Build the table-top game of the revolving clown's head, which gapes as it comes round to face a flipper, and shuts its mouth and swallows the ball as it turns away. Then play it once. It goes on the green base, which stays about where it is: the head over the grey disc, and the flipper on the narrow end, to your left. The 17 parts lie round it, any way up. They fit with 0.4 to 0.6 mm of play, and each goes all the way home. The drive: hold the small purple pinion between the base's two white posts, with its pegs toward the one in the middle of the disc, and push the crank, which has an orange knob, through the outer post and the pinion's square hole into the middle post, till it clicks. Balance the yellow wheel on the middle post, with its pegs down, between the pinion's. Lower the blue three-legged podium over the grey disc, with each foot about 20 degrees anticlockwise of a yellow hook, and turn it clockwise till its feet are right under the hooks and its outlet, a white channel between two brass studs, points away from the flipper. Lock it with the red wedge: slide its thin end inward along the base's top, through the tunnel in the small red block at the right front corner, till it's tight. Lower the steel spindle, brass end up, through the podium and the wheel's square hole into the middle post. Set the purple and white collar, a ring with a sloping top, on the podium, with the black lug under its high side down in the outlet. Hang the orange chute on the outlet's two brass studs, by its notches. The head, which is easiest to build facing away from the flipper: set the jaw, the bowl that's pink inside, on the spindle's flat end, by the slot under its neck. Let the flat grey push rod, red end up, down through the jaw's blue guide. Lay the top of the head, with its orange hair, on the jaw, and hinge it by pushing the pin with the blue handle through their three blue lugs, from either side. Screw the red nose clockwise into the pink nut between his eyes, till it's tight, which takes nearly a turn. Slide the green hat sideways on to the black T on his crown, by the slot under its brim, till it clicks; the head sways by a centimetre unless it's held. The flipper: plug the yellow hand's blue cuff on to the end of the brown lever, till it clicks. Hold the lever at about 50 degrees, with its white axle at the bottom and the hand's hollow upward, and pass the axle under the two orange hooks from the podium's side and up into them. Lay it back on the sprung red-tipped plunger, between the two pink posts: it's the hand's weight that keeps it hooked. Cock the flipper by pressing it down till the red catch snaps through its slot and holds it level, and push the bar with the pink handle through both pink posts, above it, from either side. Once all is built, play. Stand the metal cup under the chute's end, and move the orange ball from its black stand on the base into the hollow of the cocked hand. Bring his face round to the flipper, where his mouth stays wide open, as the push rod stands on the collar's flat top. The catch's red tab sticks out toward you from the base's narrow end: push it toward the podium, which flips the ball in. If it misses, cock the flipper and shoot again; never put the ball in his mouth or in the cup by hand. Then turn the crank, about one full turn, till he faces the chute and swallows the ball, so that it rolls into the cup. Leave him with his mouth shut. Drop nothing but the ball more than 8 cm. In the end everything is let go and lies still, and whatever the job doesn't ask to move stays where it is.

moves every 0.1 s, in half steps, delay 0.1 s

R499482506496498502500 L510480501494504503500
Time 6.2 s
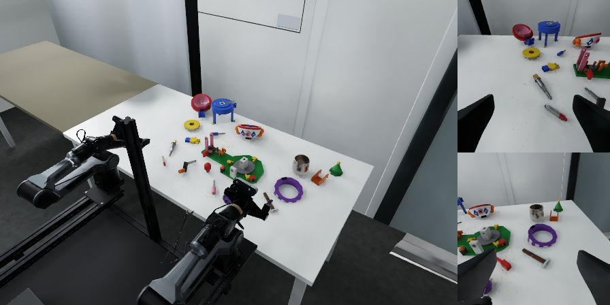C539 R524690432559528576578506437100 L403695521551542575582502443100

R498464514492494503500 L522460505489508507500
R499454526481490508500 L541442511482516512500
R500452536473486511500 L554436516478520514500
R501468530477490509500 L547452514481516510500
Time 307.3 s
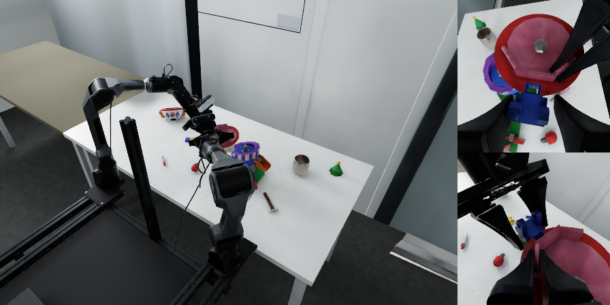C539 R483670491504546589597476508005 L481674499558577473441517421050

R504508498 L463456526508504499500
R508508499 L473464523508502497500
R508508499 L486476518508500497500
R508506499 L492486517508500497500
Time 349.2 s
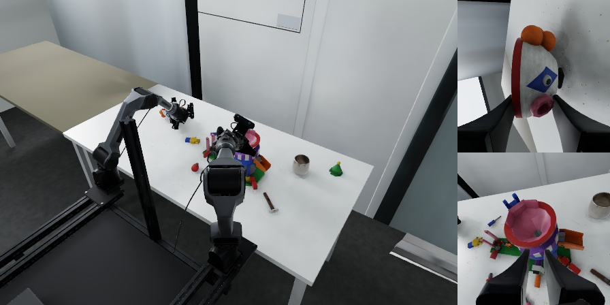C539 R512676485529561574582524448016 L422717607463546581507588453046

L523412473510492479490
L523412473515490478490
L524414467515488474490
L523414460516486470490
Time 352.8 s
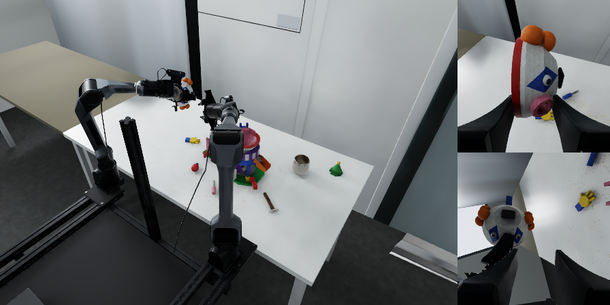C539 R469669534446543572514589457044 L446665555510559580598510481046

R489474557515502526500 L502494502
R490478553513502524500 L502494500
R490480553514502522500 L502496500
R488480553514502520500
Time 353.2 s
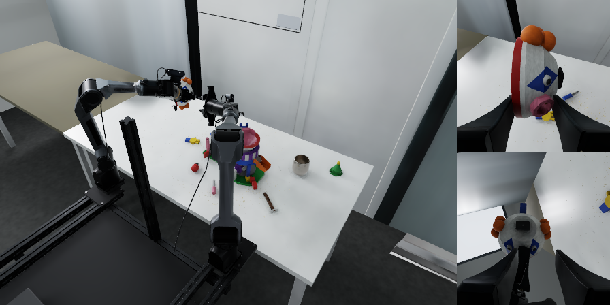C539 R468667544443530577499593463044 L446664554510559580598509481046

R487482545512500518500
R489486529509500511500
R486490520507498507500
R482492518505498505500
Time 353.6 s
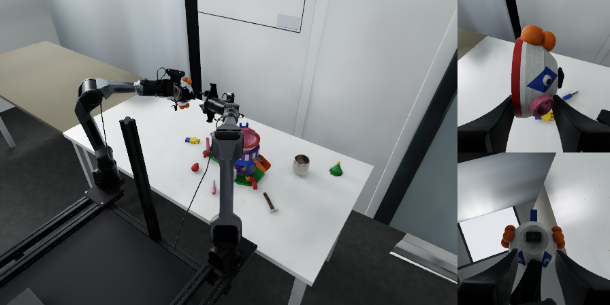C539 R468666551443523579491594466044 L446664554510559580598509481046

R480492518
R480494518
R482494518
R482496516504500502500
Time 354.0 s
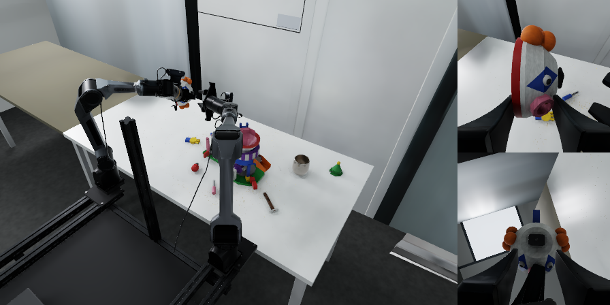C539 R466666554442521579489594468044 L446664555510558581598509481046

R482498516
R485498510
R489496507
R492494501
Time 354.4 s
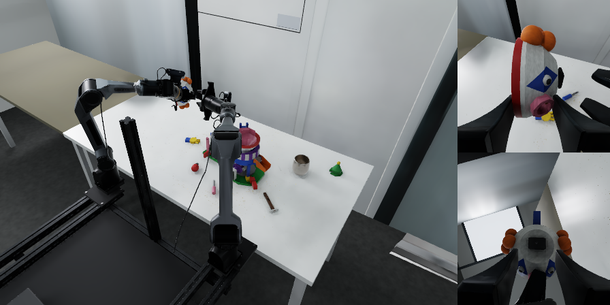C539 R465666555443520579489594468045 L446664555510558581598509481046

R492494501
R492494501
R492494501
R492494501
R496496500
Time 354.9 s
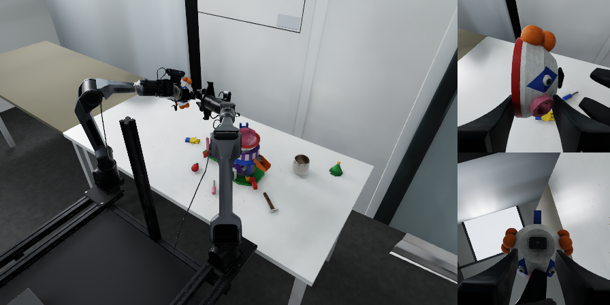C539 R465666556443520579489594469045 L446664555510558581598509481046

hold
hold
hold
hold
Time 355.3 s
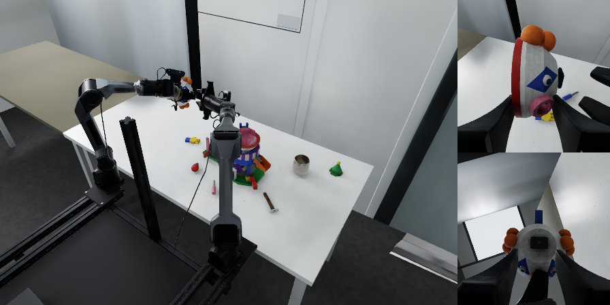C539 R465666556443519579489594469045 L446664555510558581598509481046

R488506513
R481512526
R479514528
R481514526
R485510522
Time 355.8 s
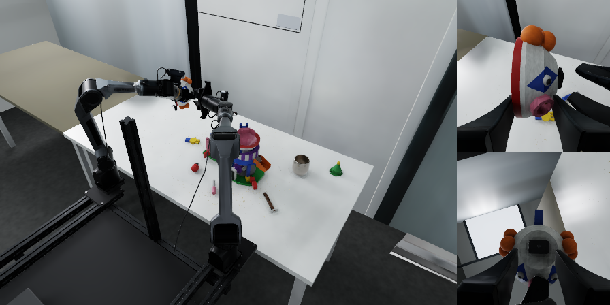C539 R460667560441519579489595469045 L446664555510558581598509481046

R490506519
R494504517
R498504514
R499504512
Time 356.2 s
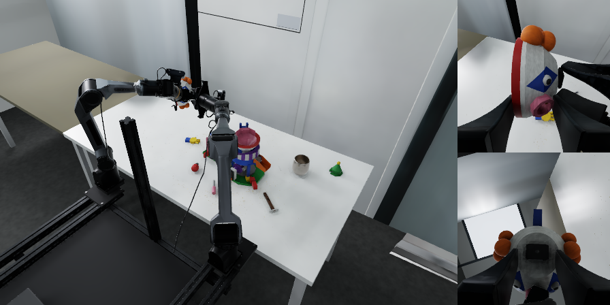C539 R458668562441519579489594469045 L446664555510558581598509481046

R496504514
R494504515
R497504512
R499504506498502498472
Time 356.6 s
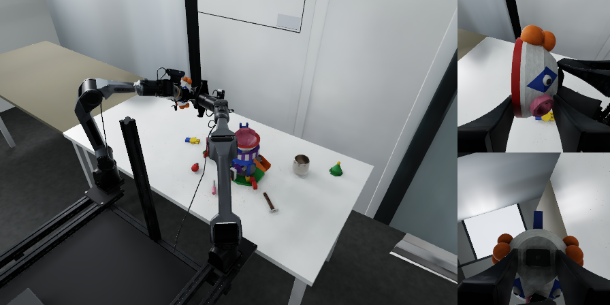C539 R457668564441519579489594469045 L446664555510558581598509481046

R502502502498500498472
R504502502498502498486
R502502502498502500488
R502502502498502500488
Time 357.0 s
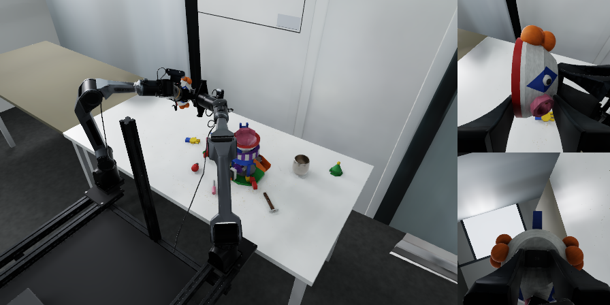C539 R457668564441519578489594469030 L446664555510558581598509481046

R504502502498502500488
R504502502
R504502502
hold
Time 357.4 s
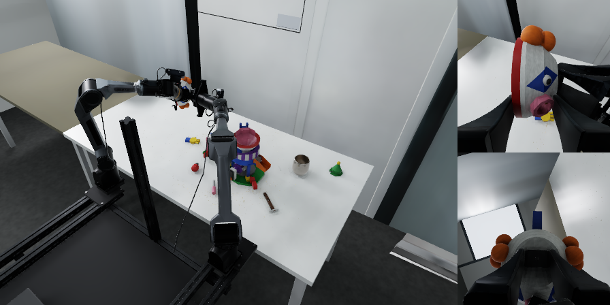C539 R457668564441520578490594468030 L446664555510558581598508481046

hold
L500500500500500502514
L500500500500500502512
L500502500500500500507
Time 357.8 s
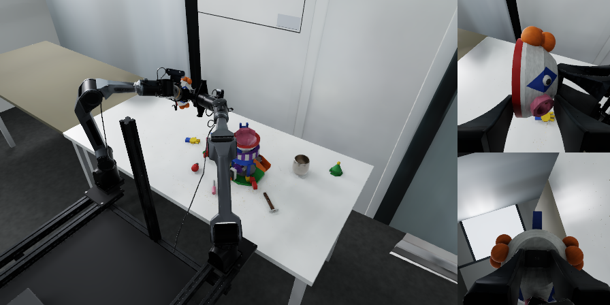C539 R457670565442521579489594467030 L446663555511558581598508481057

R498492498
R496486496 L498504500
R496486496 L498504500
R498488496 L498494484
R498488496 L496482469
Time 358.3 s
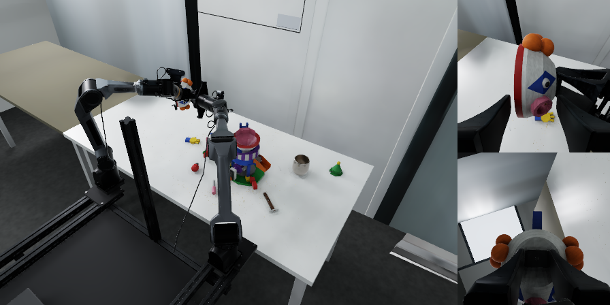C539 R457671565442521579490594467030 L446663554511558581598509481057

R498490496 L493474459
R498492498 L491470459
R498496498 L493480473
L496490485
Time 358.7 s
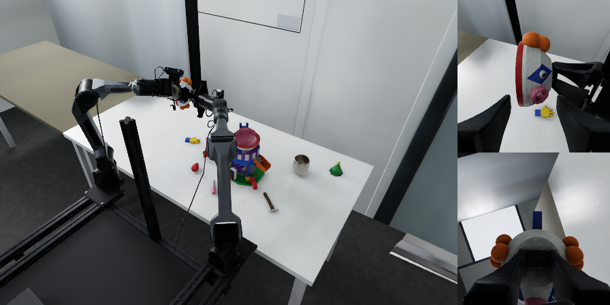C539 R457669565442520579490594468030 L445659548511557582598509481057

L497498494
L498500496
L500500496
L500500496
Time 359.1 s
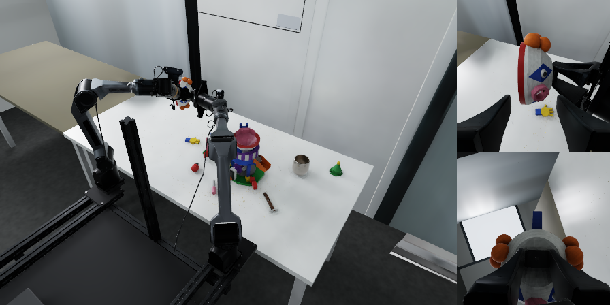C539 R457669565442520579489594468030 L445658548510557581598509481057

hold
hold
hold
hold
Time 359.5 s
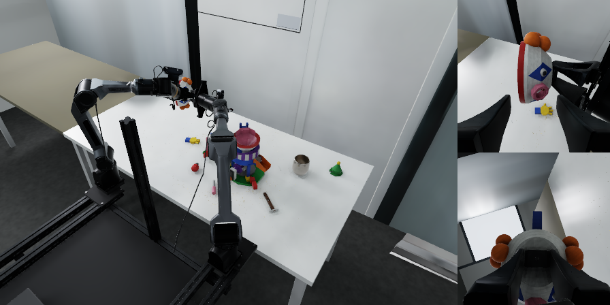C539 R457669565442520579489594468030 L445658547510558581598509481057

L508478497505504495500
L519454492510508487500
L528432487514512482500
L530416487519514478500
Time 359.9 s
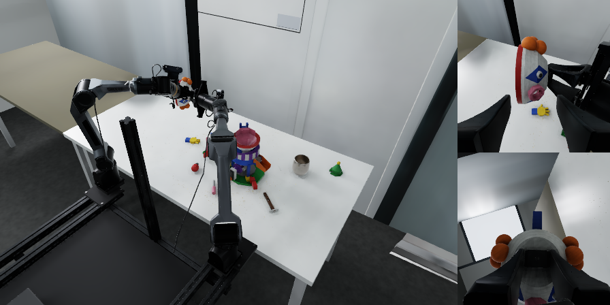C539 R457669565442520579489594468030 L447653546516555582597504478057

L529418489519514478500
R502486500 L526416487519514478500
R502472500502498498490 L526414485519514476500
R504462500 L524416485517514476500
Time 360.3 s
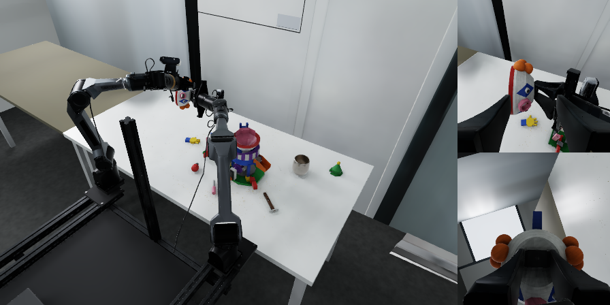C539 R457667565442520579489594468030 L451640543528545585596496471057

R521454494506498485490 L522420484517514478500
R538454488507500471490 L518424484517512478500
R556462484509502461490 L513448489512508485500
R567464482511504457490 L511472495507506491500
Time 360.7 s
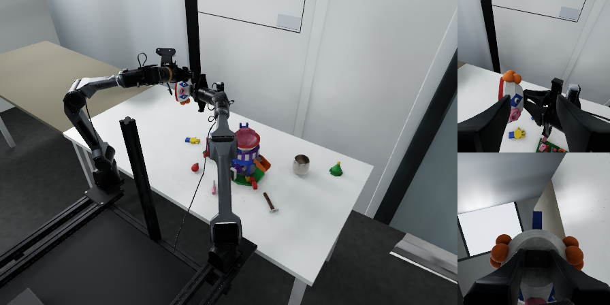C539 R459660563442524578502596472030 L453629541537536586593488465057

R571468478511504455490 L508488501504504496500
R571478476512502453490 L508492501
R571490474510502451490 L508494501
R571498474508500451490 L506494501
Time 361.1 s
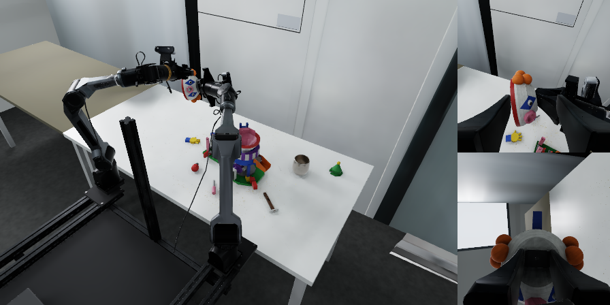C539 R470654558448531580525595479030 L454628541538535586593487464057

R572500472508500451490 L506494501
R570500468508500451490 L504496502
R571502464506500450490
R569502464506498450490
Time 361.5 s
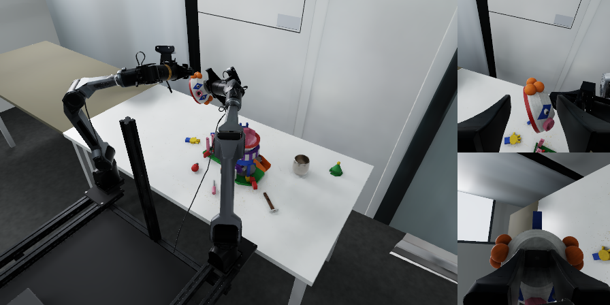C539 R480652552456540580549586484030 L455627541539533586592487463057

R569504460504496450490
R569506458504496450490
R570508456502496450490
R570510454502494450490
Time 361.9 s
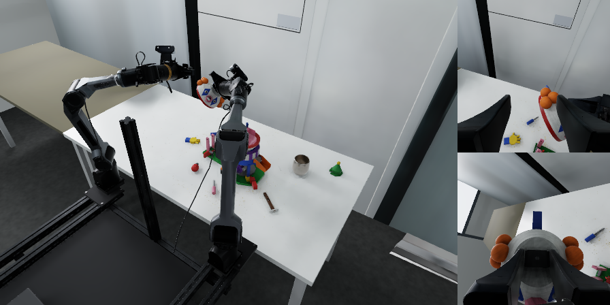C539 R489652545464549580570570488030 L455627541539533586592487463057

R568512452500494452490
R567512447500494452490
R567514445498492451490
R567516443498492451490
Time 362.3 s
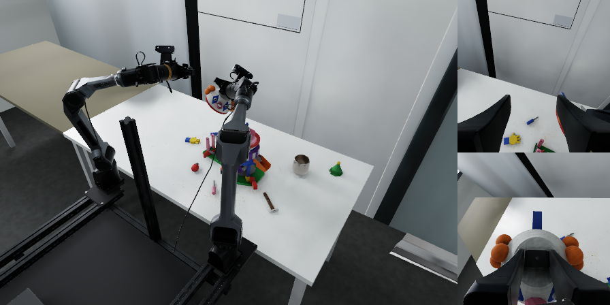C539 R498652536473557578586550493030 L455627541539533586592487463057

R565518441496490451490
R565520439496490451490
R564524435494490451490
R560524436491490455490
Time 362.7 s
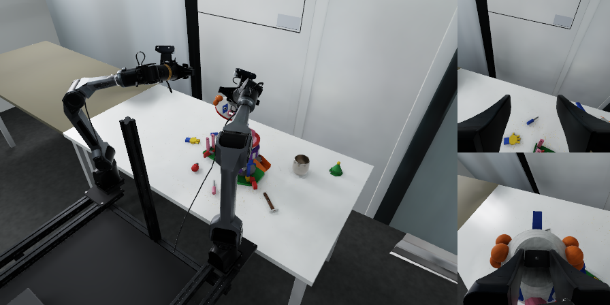C539 R507654525483564575597526500030 L455627541539533586592487463057

R545520457494494467490
R541520462493494473490
R536522466495494475490
R536524466495494475490
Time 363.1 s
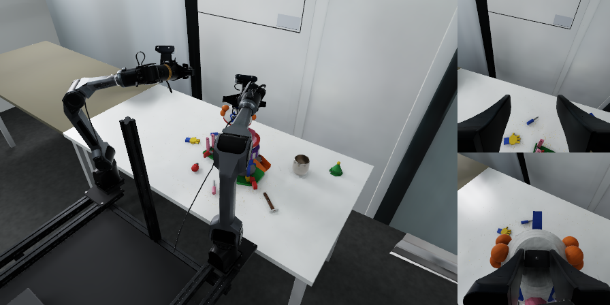C539 R511656517489568572599510505030 L455627541539533586592487463057

R534522470495496477490
R528514483498500486490
R525514491499502490490
R523518495499502492490
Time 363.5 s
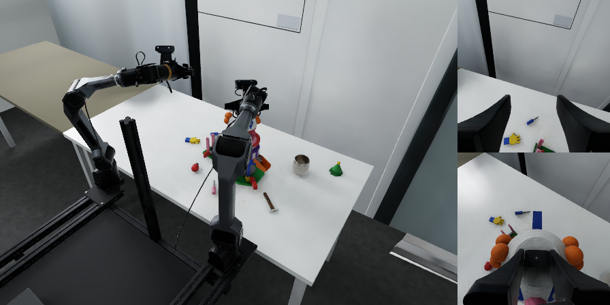C539 R514659512492571570600503508030 L455627541539533586592487463057

R523520497499502492490
R522518499501502492490
R522516499501502492490
R522516499501504492490
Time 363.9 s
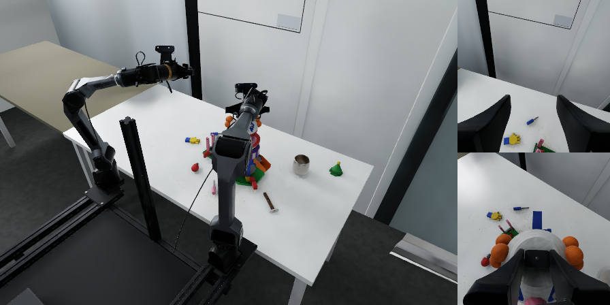C539 R514662511493572569600500510030 L455627541539533586592487463057

R520512500501504492490
R518508502503504494490
R518504504503504494490
R516502504502504496490
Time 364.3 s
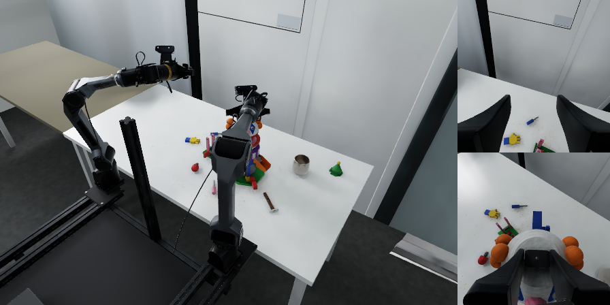C539 R515663510494572569599499510030 L455627541539533586592487463057

R516502504
R516502504
R514502504
R510502503
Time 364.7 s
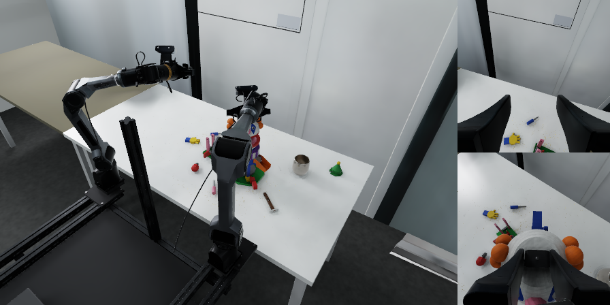C539 R516663511495571570600498509030 L455627541539533586592487463057

R506502503
R504504500
hold
hold
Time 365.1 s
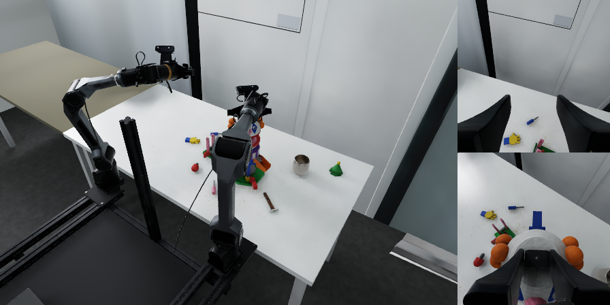C539 R517663511496571570600497508030 L455627541539533586592487463057

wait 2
R498508504498498500490
R496514504496498498490
R495518505
R495520505494498497490
R493516505
R494514503
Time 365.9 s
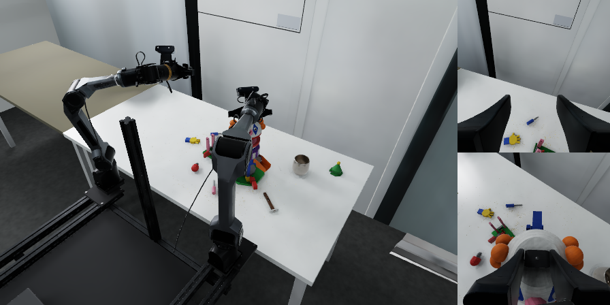C539 R518666511497573568600496508030 L455627541539533586592487463057

R492512503
R492514501
R492516501
R492512501
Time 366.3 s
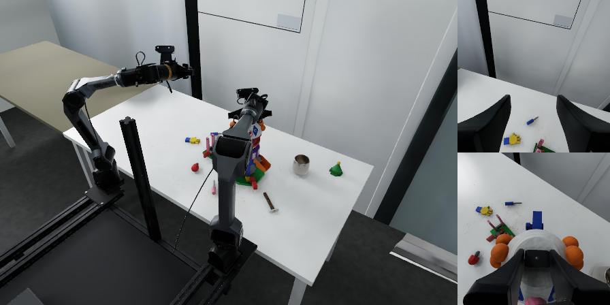C539 R518667511498574568600496508030 L455627541539533586592487463057

R492506503
R492502503
R492502503
R492502503
R492502503
R492502503
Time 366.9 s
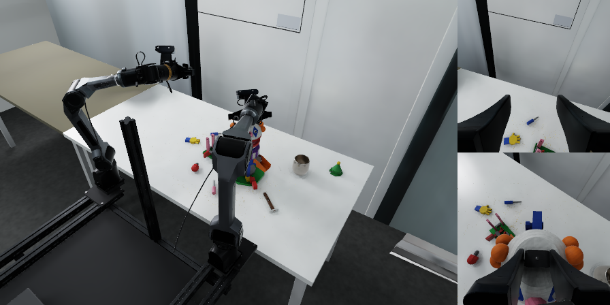C539 R518668511498574568600495508030 L455627541539533586592487463057

R494502501
R496500502
hold
hold
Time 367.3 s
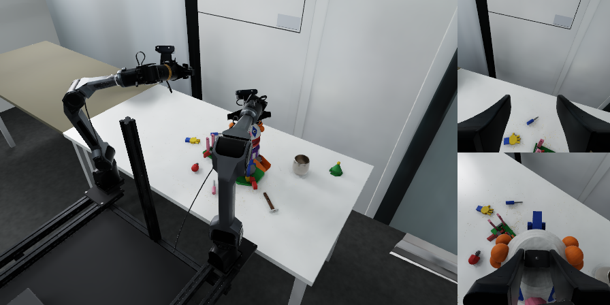C539 R517668511497574568600496509030 L455627541539533586592487463057

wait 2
R501500494
R503500488
R502498484500502500490
R500494482
R501492488
R501496494
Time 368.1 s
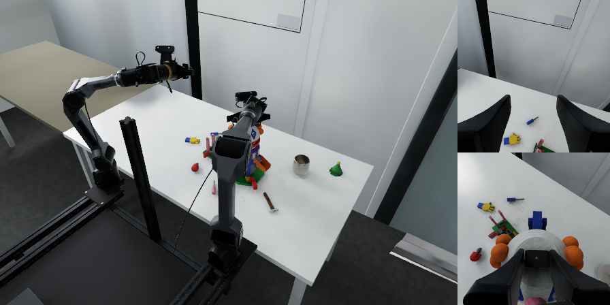C539 R516670510496574567600497509030 L455627541539533586592487463057

R500500498
R500502498
R500500500
R500500502
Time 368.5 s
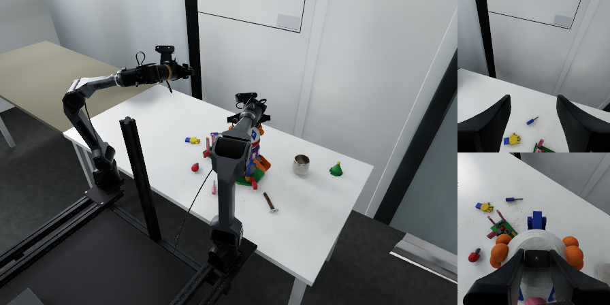C539 R517671510497574567600497508030 L455627541539533586592487463057

R502500504
R501504506
R501508506
R502510504
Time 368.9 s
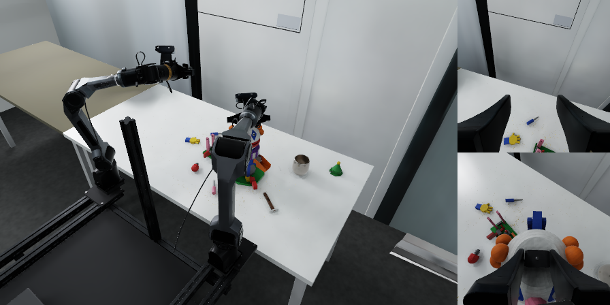C539 R517671510497574568600496508030 L455627541539533586592487463057

R500512500
R500512500
R500508500
R500506498
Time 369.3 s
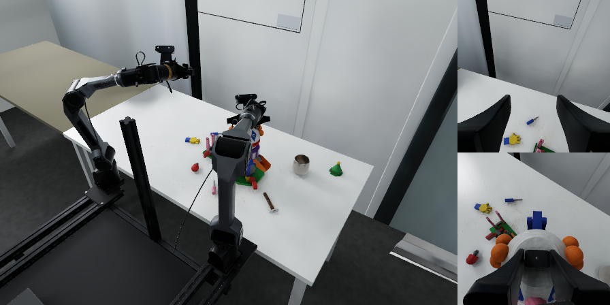C539 R517673511497573568600496508030 L455627541539533586592487463057

R502506498
R502504498
R500504498
R500504498
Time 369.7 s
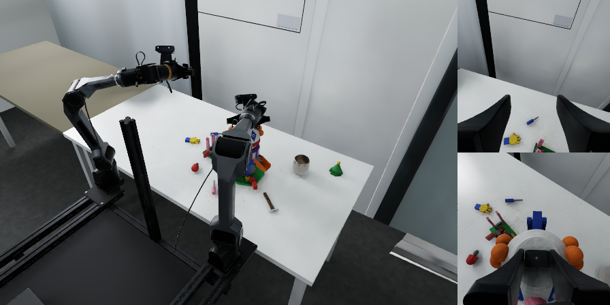C539 R516673511497573568600496508030 L455627541539533586592487463057

R502504498
R502504498
R500504498
R500504498
R500504498
R500504498
R500504498
L513506506504504504500
L529512511507508511500
L546528521510514519500
L557540529513520524500
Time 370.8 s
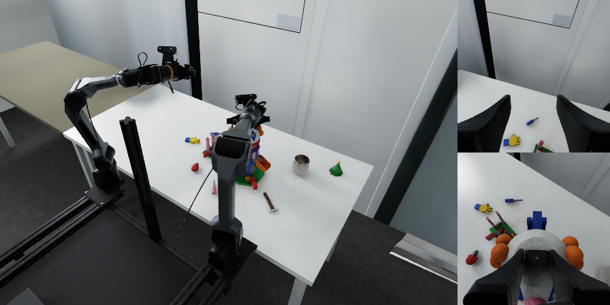C539 R516673511497573568600496508030 L458629542540533585591491460057

L553540528513520524500
L551550530511520523500
L548558534509520525500
L546562534509520525500
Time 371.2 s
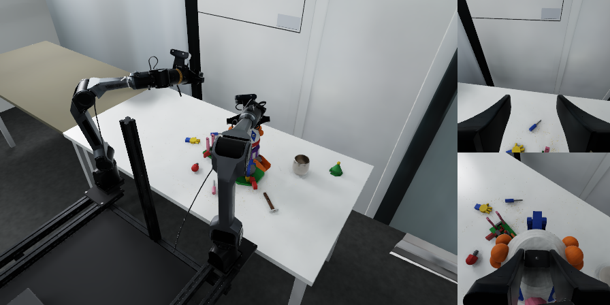C539 R516673511497573568600496508030 L467636548545533583587504451057

L542568535507522525500
L538572535507522525500
L534570534505522523500
L531574532503522523483
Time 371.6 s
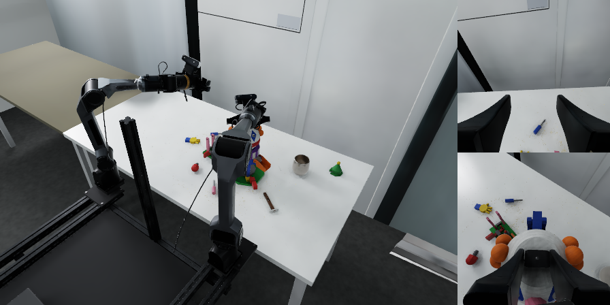C539 R516673511497573568600496508030 L474647555550536579580516442057

L527578531501522522483
L523576531502520520492
L517580528500520520500
L513582528498522520500
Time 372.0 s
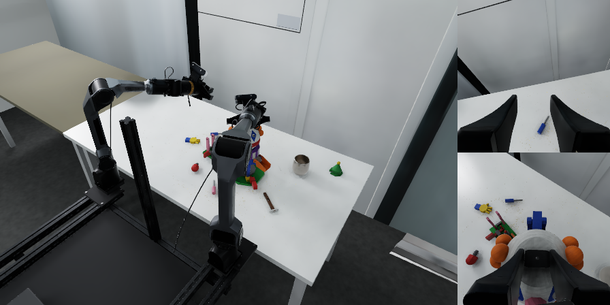C539 R516673511497573568600496508030 L478659561554542573571524434041

L509580525498522518500
L505584523496522516500
L501588522492522513500
L500584520494520515500
